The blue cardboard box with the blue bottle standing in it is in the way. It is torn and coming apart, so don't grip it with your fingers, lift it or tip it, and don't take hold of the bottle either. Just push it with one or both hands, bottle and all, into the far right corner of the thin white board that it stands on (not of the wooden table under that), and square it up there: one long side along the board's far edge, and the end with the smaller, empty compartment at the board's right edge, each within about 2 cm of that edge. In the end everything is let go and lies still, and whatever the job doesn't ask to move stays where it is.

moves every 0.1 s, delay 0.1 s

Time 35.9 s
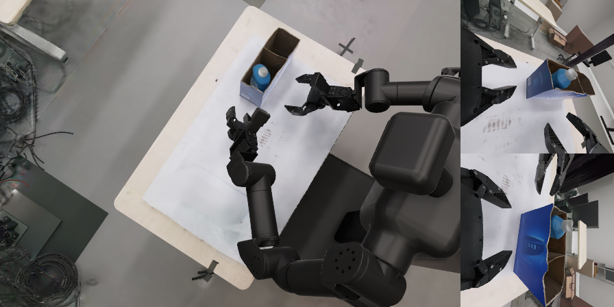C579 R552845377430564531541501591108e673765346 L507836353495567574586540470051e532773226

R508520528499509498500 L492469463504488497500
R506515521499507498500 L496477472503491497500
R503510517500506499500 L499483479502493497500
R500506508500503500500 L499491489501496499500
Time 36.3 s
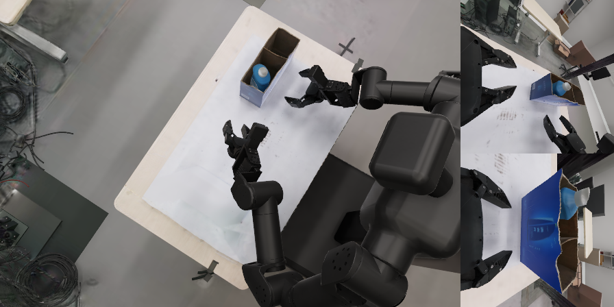C579 R555853387436567538551500586108e669768344 L504826339487564576592537485051e535773211

R499502503 L501497497
R498499501
hold
hold
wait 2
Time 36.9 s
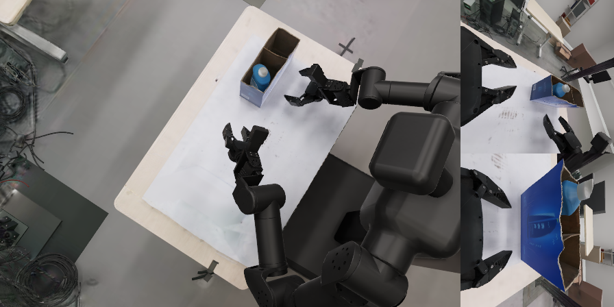C579 R555854388436567539552500585108e668769344 L504824337485564576592537487051e536773209

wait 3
R489506507500502500500
R479511513500503500500
R474509514500503500500
R477505513
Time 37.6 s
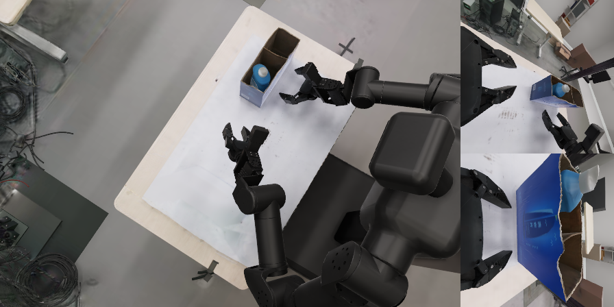C579 R550856392438567541555500584108e662772344 L504824337485564576592537487051e536773209

R479502512
R481501512
R479500513500499501500
R477499515500498501500
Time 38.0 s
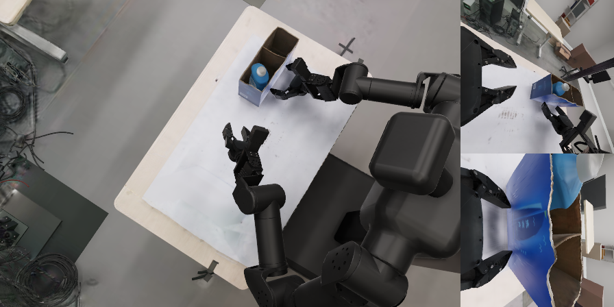C579 R542858397438567541555501583108e654775346 L504824337485564576592537487051e536773209

R474498518
R472498519500498500500
R474498516
R479498514e477503502
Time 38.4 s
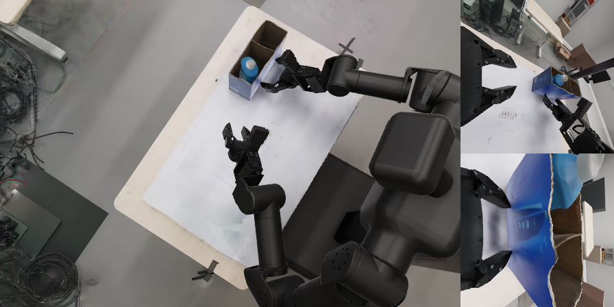C579 R532858404436567539553501585108e644776349 L504824337485564576592537487051e536773209

R484499509e482503499
R488499507
R492499506
R493499504
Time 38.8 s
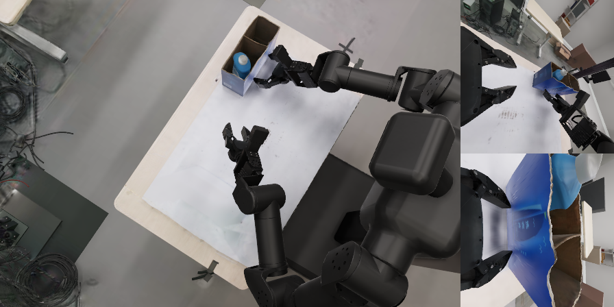C579 R526857407436567539553501585108e637777350 L504824337485564576592537487051e536773209

R496500502
hold
hold
hold
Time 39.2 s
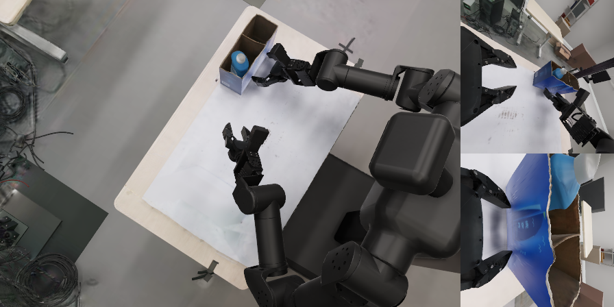C579 R525857408436566539553501585108e637777351 L504824337485564576592537487051e536773209

R507499495
R514497490
R526492485
R534486481
R536477479
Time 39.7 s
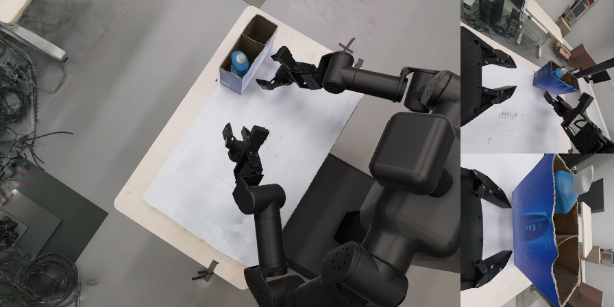C579 R531854403436566539553502585108e644776349 L504824337485564576592537487051e536773209

R536471478
R533462481
R532458482
R525461486e531488489
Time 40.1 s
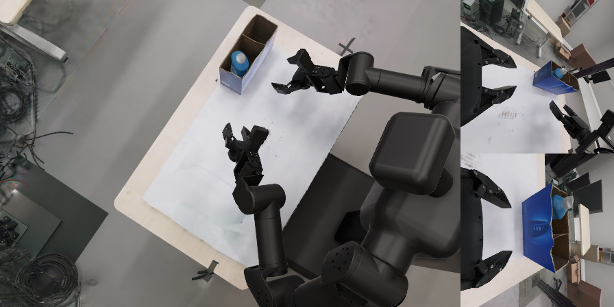C579 R544841395436567539553502585108e661772347 L504824337485564576592537487051e536773209

R520467489e523491489
R511481494
R505494499
R503501500
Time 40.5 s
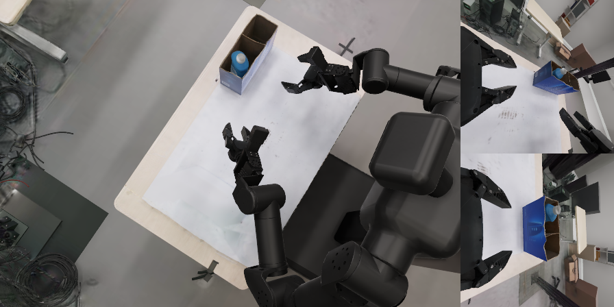C579 R549830392436566539553502585108e669769344 L504824337485564576592537487051e536773209

hold
hold
hold
hold
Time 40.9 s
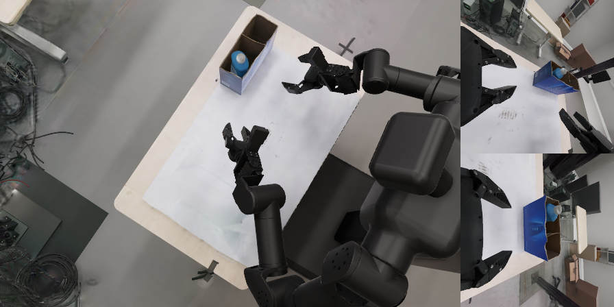C579 R550830392436567539553501585108e669769344 L504824337485564576592537487051e536773209

hold
hold
hold
hold
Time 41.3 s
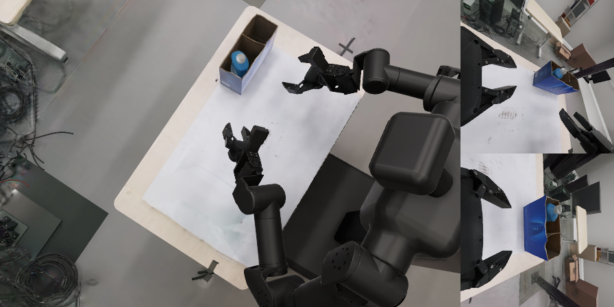C579 R550830392436567539553501585108e669768344 L504824337485564576592537487051e536773209

hold
hold
hold
hold
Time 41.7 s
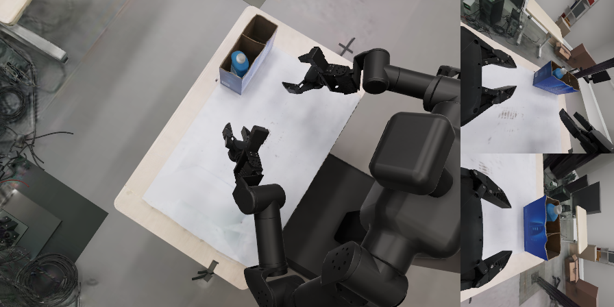C579 R550830392436567539553501585108e669768344 L504824337485564576592537487051e536773209

done
